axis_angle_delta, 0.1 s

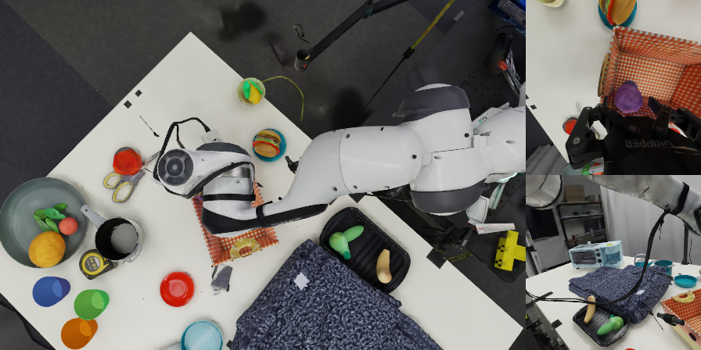R 557 -503 103, -3 1 -100, 30 95 0, 88. Camera 551 -309 1215, -10 -9 -99, -67 74 0

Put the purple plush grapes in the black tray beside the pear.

position: 0.8 -0.2 -1.4; rotation: -0.24 -0.93 -0.26 2.0; gripper: 8.8
